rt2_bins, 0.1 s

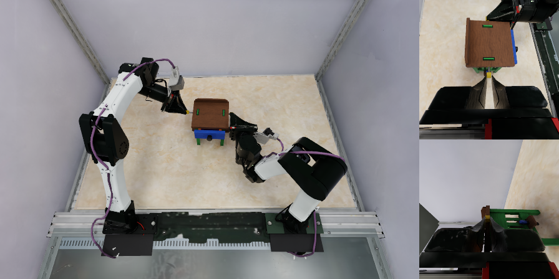R 374 -94 176, 100 -6 0, 0 0 -100, 10. L 396 98 191, -11 -87 -48, -99 7 9, 10. Camera -108 -19 862, 48 3 -88, 0 -100 -3

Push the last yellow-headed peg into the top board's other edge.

0 128 129 127 126 129 129 255 128 127 128 128 128 129 255
